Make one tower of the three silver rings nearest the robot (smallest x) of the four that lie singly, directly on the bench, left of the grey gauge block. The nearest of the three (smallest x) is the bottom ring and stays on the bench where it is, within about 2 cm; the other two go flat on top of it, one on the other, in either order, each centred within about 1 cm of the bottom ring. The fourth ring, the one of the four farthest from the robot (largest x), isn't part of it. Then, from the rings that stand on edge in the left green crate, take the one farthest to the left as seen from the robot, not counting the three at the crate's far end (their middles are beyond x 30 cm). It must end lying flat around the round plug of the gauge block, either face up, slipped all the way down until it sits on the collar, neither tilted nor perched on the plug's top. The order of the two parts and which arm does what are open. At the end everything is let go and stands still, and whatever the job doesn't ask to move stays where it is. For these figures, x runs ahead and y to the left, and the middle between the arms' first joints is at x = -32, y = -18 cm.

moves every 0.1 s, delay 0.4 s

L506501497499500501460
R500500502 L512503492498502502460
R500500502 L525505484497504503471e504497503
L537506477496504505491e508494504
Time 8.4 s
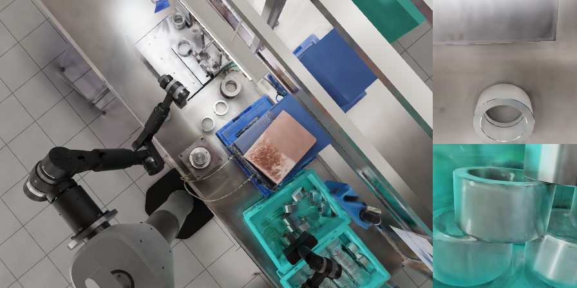C587 R592845156497600499575503566080e576801078 L456841322499600500562501422080e425818260

L543507474495506507500
L548508471494506507500
L548514471495505506500e519484504
L545519472495505505500e513486509
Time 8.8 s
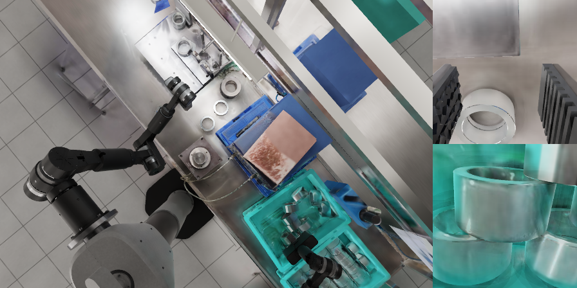C587 R592845156497600499575503566080e576801078 L465842317494600497561501421034e428816260

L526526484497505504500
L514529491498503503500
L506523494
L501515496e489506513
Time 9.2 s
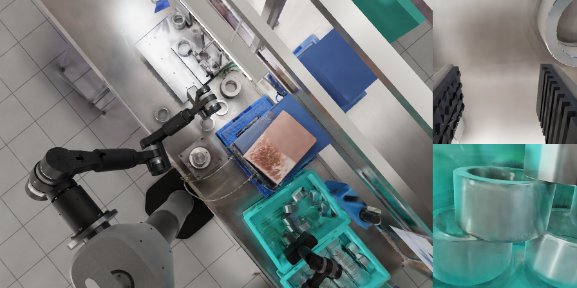C587 R592845156497600499575503566080e576801078 L483847306486598490557500418034e434811261

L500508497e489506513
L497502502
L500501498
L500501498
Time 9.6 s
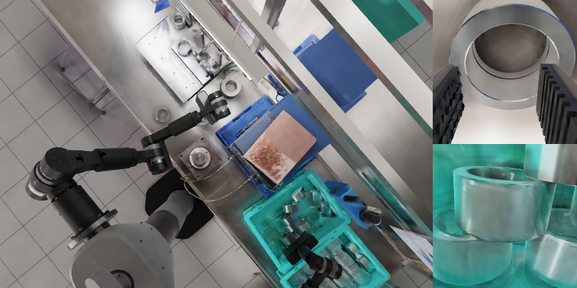C587 R592845156497600499575503566080e576801078 L489857303483598488555499416034e435810263

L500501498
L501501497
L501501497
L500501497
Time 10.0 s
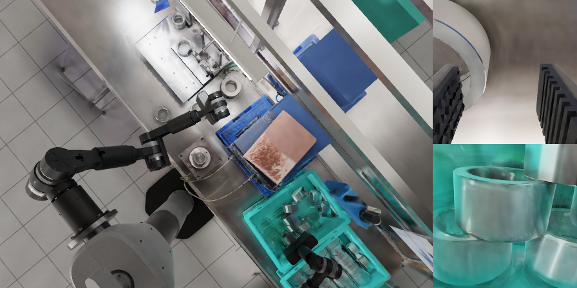C587 R592845156497600499575503566080e576801078 L489858304483598488555500417034e433810266

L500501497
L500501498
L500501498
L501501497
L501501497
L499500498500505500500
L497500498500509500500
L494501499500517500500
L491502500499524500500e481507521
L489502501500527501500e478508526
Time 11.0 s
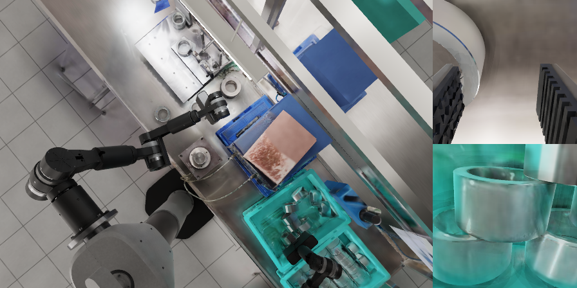C587 R592845156497600499575503566080e576801078 L489858304483598489553500415034e432811267

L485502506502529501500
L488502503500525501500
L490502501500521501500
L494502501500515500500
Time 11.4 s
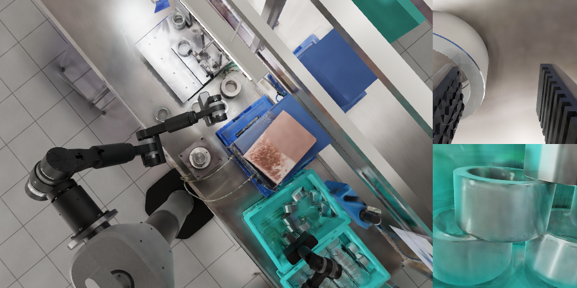C587 R592845156497600499575503566080e576801078 L487858304481598493528499404034e428813271

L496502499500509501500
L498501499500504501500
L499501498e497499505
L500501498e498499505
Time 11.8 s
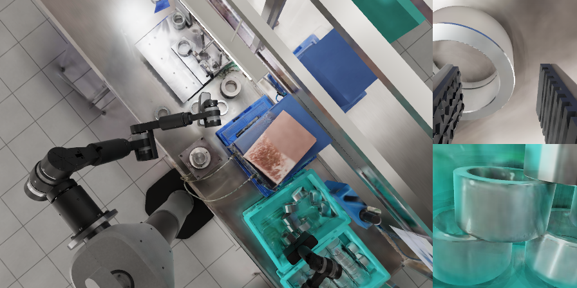C587 R592845156497600499575503566080e576801078 L483858306480598501493500400034e421815277

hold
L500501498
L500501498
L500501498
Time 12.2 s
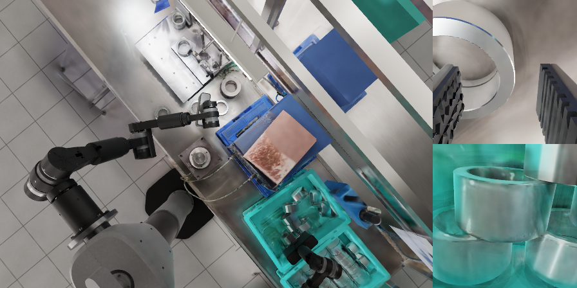C587 R592845156497600499575503566080e576801078 L482858305479598502488500401034e419815279

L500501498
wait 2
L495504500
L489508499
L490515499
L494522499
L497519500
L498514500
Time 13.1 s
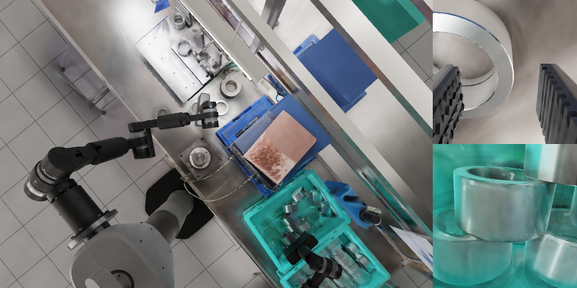C587 R592845156497600499575503566080e576801078 L480859305479598502488500401034e418816279

L499507500
L499502500
hold
hold
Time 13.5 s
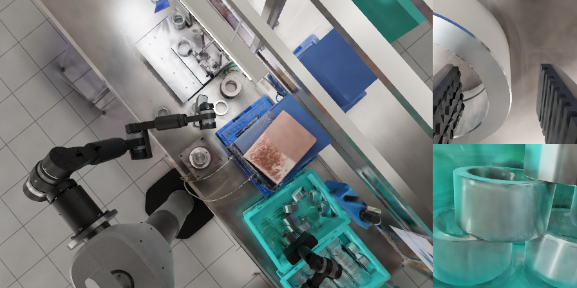C587 R592845156497600499575503566080e576801078 L478866305479598502488500401034e415819278

L500501500500500500466
L500500500500500500466
L500500500500500500483
L500500500500500500488
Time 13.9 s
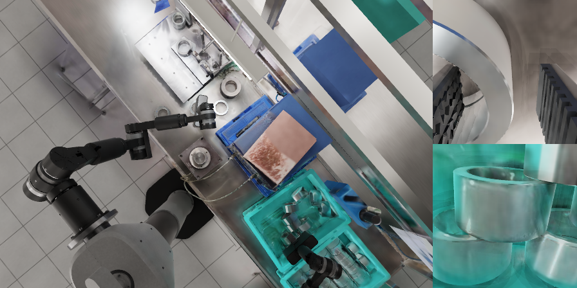C587 R592845156497600499575503566080e576801078 L478867305479598502488500401034e414819278

L500500500500500500488
L500500499500500500488
L499493500
L500485500
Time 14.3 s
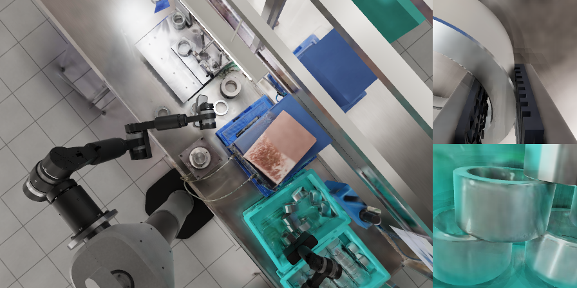C587 R592845156497600499575503566080e576801078 L478867305479598502488500401012e414819278

L500468499
L500454499500499499490
L492451493500491499490
L482451487501485499490
L473473482500480499490
L466495478500474499490
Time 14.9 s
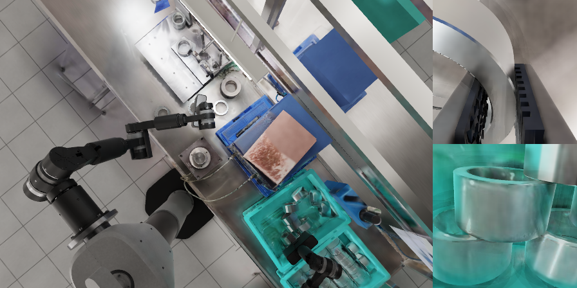C587 R592845156497600499575503566080e576801078 L476856304478597502488499401012e416818278

L461504484499473499490
L459506491499474499490
L458508501499473500490
L458510508499474500490e476513491
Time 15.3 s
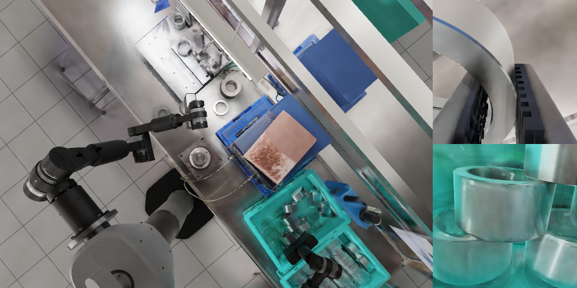C587 R592845156497600499575503566080e576801078 L465843298479598497520501402012e416820272

L467518509500480500490e474512493
L475527508500486500490
L486523503500493500490
L494516500
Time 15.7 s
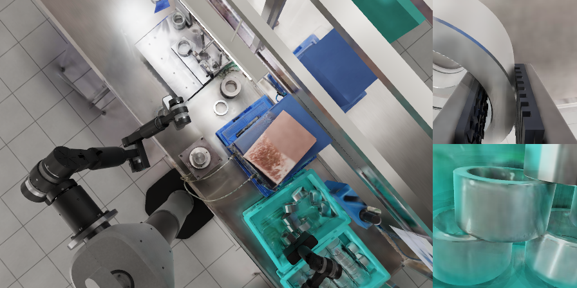C587 R592845156497600499575503566080e576801078 L448846297483598487557499418012e408828263

L499508500
L499502500
hold
hold
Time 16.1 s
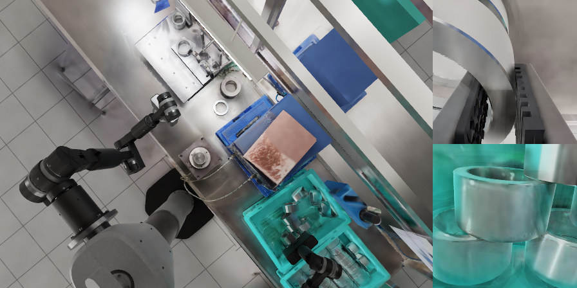C587 R592845156497600499575503566080e576801078 L441854299485598485567499426012e400831261

L500504500
L499508500
L498509500
L499508500
L500504500
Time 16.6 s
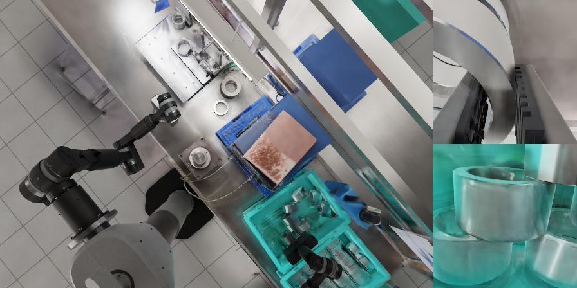C587 R592845156497600499575503566080e576801078 L441856299485598485567499426012e399832260

hold
hold
hold
R500500503499504500474 L500500500500499500522
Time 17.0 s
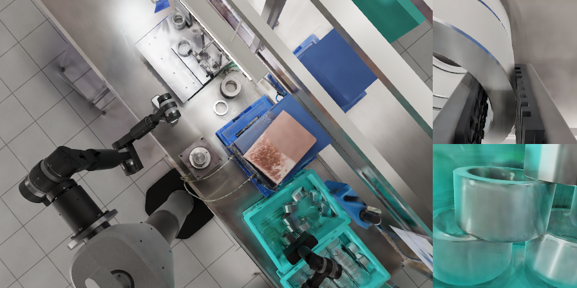C587 R592845156497600499575503566080e576801078 L441859299485598486567499426012e398832260

R502500505498508501474 L500500500500499500522
R502500510497514501490 L500493500500500500514
R503500513496519501500 L500487500
R503499518496522502500 L509475501
R504499520495525502500 L517465502500501500500
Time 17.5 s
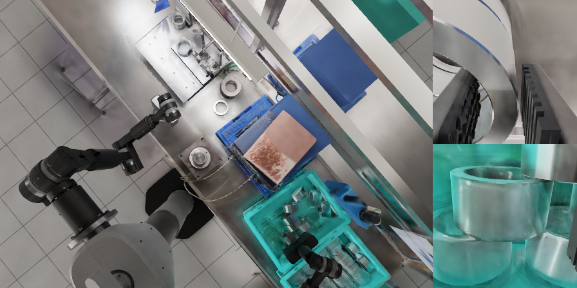C587 R592845157497600498578503562059e576802080 L441859299485598486567500426026e398832260

R503499520495526502500 L538480506499503500500
R503499520495526503500 L555500509499504500500
R504499521495525503500 L558506508499504501500
R504498521495525502500 L558506507499504501500
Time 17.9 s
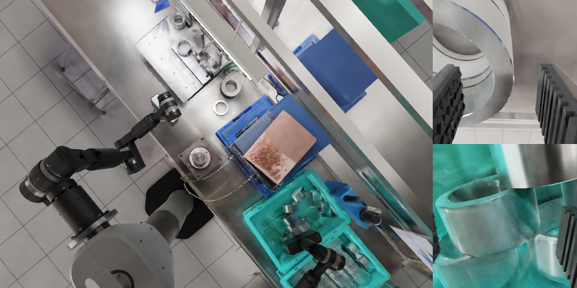C587 R594846162494599492594508534054e575803090 L442852300484598485568500426033e403830262

R503498520495526502500 L558506508500504501500
R503498520495526502500 L557506508500504502500e532468523
R503499520494526503500 L557505507499504502500e533462525
R503499521495526503500 L556505510499504502500
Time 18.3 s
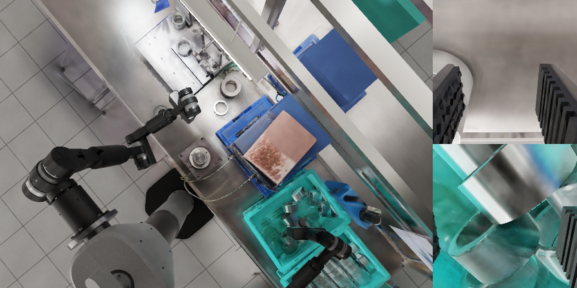C587 R597846169487598487599512492054e573802104 L463851303482597484564499423033e417821268

R504498521495525502500 L556504510500503501500
R504498520495525502500 L556503508500503501500
R503498520495526502500 L547501507500503501500
R503498520495526503500 L536497504500503500500
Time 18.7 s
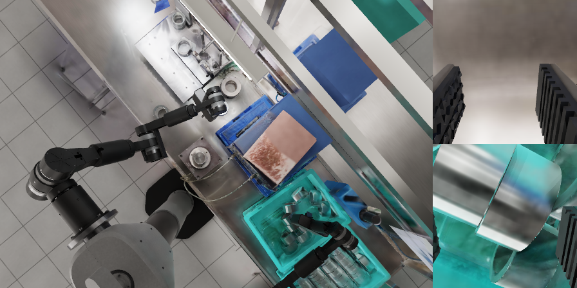C587 R599846177478596485587512452054e571799117 L488855306479596484559499419033e431806276

R501498512497514502500 L521495504500502501500e530426506
R502498512497513502500 L510491504502501499500e513460507
R502499508498511501500 L506495502e502487508
R499498504 L502499500e498496509
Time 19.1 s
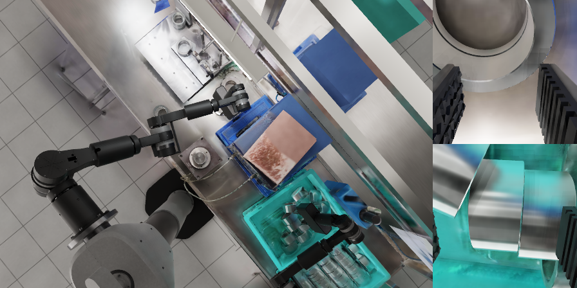C587 R601845186469594487555507417054e570794128 L511860309479596483555498417033e450779281

Le498498509
Le498498509
Le498498509
Le498499509
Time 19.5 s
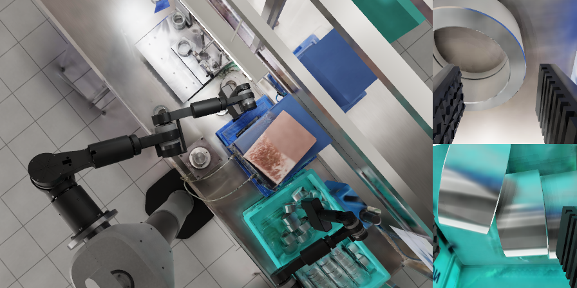C587 R602845189466594489545506411054e570790133 L514857310480597485554499416033e456764281

Le498499509
Le498499509
L500501499e498505501
L502502497e494517500
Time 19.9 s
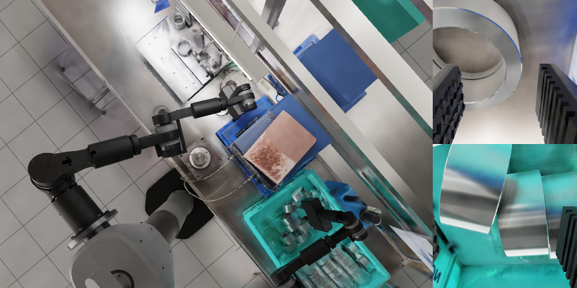C587 R602845189466594489545506411054e570790133 L515857310480597485554499416033e456764281

L503504494501499499500e489530500
L499505497502499498500e484543497
L496507493500498497500e483543495
L493506495500498498500e485533496
L495504497e491519498
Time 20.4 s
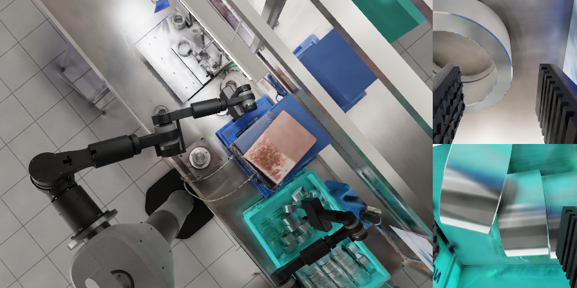C587 R602845189466594489545506411054e570790133 L516857309480597487554500416033e454770281

L497502499e496507499
hold
hold
hold
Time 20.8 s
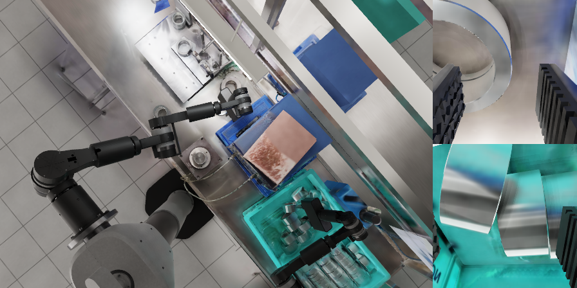C587 R602845189466594489545506411054e570790133 L514859307484598487556499417033e449783280

hold
R500500502499504500488 L500505499
R500501504498507501488 L500510499
R500502508496512503500 L499515499
R500503512495518504500 L499518499
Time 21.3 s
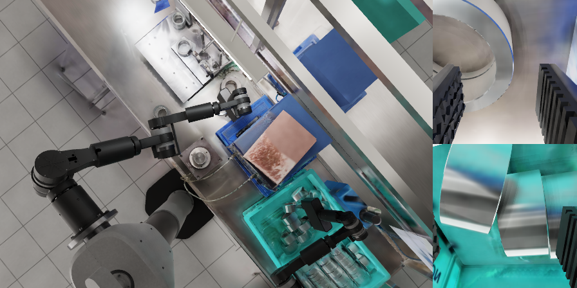C587 R602845189466594489545506411054e570790133 L514859307484598487556499417033e448784280

R496508510497514503500 L499515499
R494513506498508502500 L499510500e499498507
R494515502499504501500 L500504500e497499508
R494515500 L498500504
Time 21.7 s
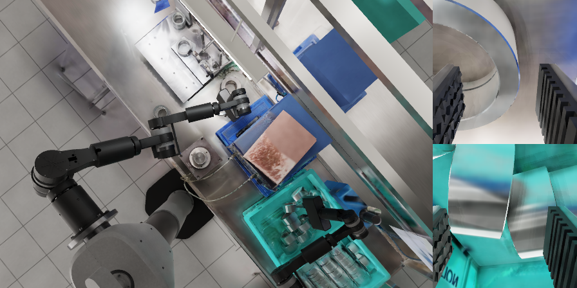C587 R602846191461592491527501404042e569788136 L513865308483598487557499418033e448784280

R496514499
R496511499
R498505499
hold
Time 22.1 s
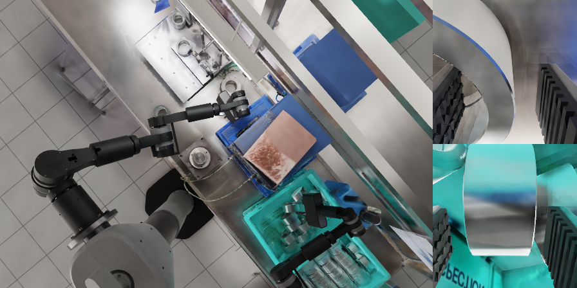C587 R600852193459591492519500402042e568787138 L513868307483598487556499417033e448784281

hold
hold
R500500500500500500460 L500500500501499500466
R500500500500500500460 L500500500501499500466
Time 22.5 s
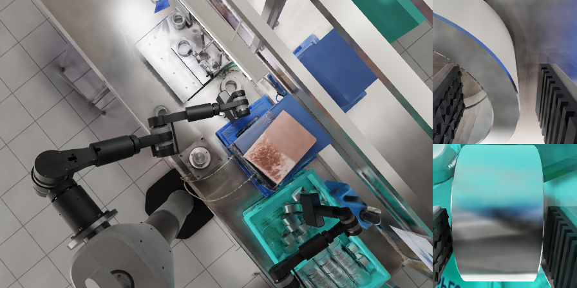C587 R599855192459591492519500402042e568789137 L513868307483598487556499417033e448784281

R500500500500500500466 L501500500500500500484
R500500500500500500466 L500500500499500500488
R500500500500500500466 L500500500500500500488
L500500499500500500488
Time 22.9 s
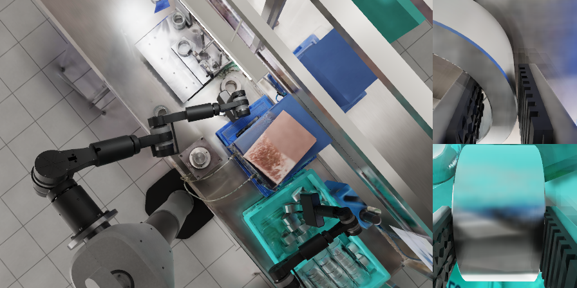C587 R599855193459591492519500402035e568789137 L514867307484598488557499418014e448784281

R499497502500501500490 L500493499
R498494504500503500490 L500486500
R495489503500504500490 L498469500
R492485502500503500490 L496454500
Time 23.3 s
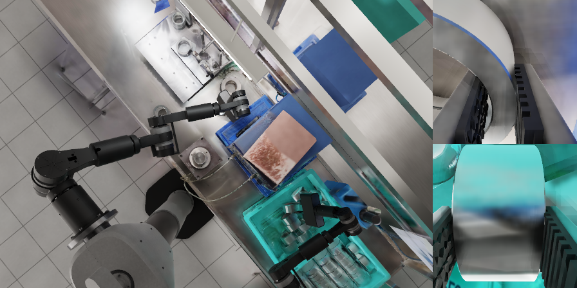C587 R599855193459591492519500402035e567789137 L514867307483598488557499418012e447784281

R492479503 L483453500501495499490
R492473504 L468455499501491499490e470528515
R493461503 L454474498500489499490e460538514
R495452501 L443489501501488500490
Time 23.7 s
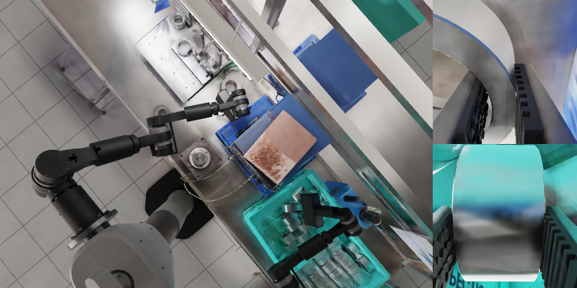C587 R597851193459591494514499401035e567790137 L512855306482598487557499418012e443789283

R486449497506495497490 L439499498499487500490
R476448494510490495490 L439503496499486499490
R468465489514486492490 L438504496500486500490
R461479486518483491490 L438503496500486500490
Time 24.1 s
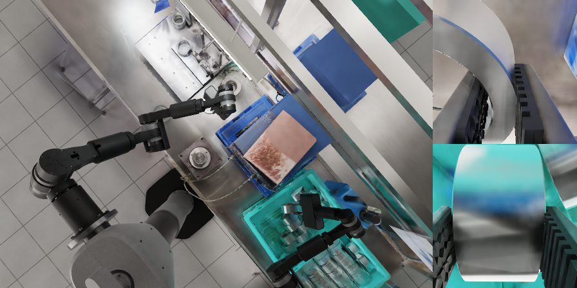C587 R593835194458591493514499401035e565792137 L494841305485598486570500428012e431801285

R458488484518482491490 L440503496500486500490
R459491484518482491490 L440503496500487500490
R465493486515484492490 L450508496499489500490
R471495488512487493490 L460513497499491500490
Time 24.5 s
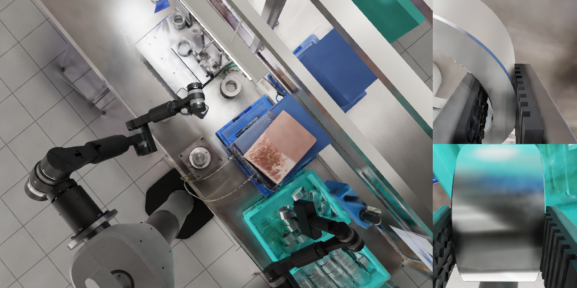C587 R579818191467594506535518408035e561800133 L467841304489598482583499445012e414817280

R481496492508492496490 L477514498500495500490
R489498495505496498490e502506485 L491514499
R495499498503498499490e505502488 L497507499
R500501497 L498502499
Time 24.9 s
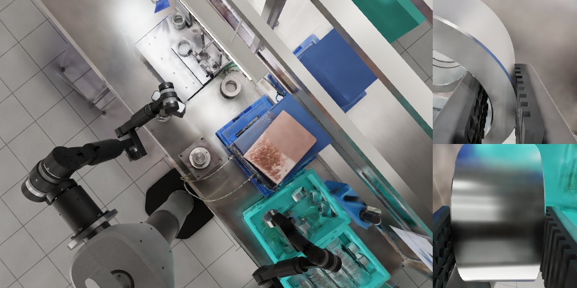C587 R565814185474595519557531424035e555811125 L448843302492598480591499458012e402825275

hold
hold
hold
L499504500
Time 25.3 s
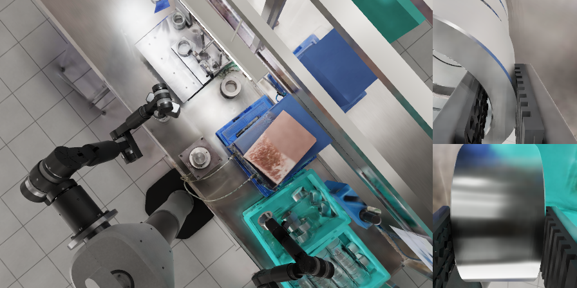C587 R561813183476594524563534430035e554814121 L443847302492598480592499462012e397828273

L498508500
L498509500
L499509500
L500505500
Le503501495
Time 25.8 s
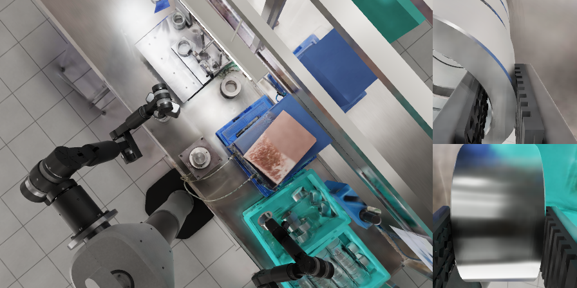C587 R561813183476594524563534430035e554814121 L443848302492598480592499462012e396828272

Le504501495
hold
hold
hold
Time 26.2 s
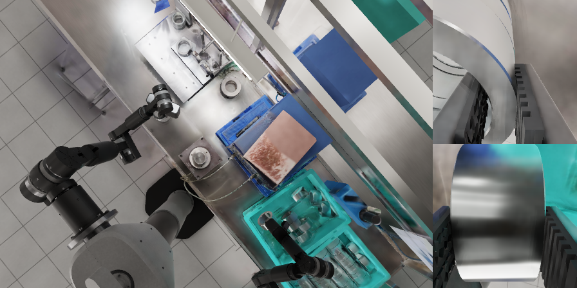C587 R561813183476594524563534430035e554814121 L443850302492598481592500461012e395829272

hold
R495500505502500502490 L500500499500499500540
R490500510505500505490 L500500499500499500540
R478500520511500510490 L500492500500500500540
R469500529515500514490 L500485500500500500536
R462502533518500517490e459521504 L504468497498503502520
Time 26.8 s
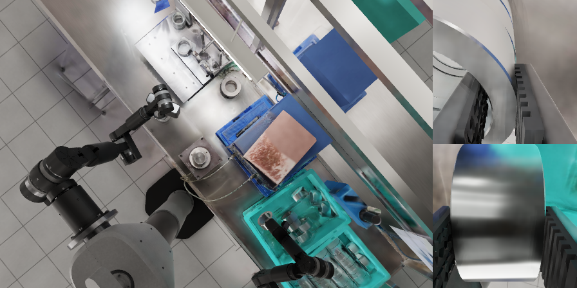C587 R560813184475593525563536431035e552815121 L443850302492598481592500462023e396829271

R458502536520500519490e453522502 L507454494496507503505e540481509
R457502536519500519490 L519456486498517500500e541481505
R457501536520500520490 L527464476498525499500
R456501536520499520490 L528471473499527498500
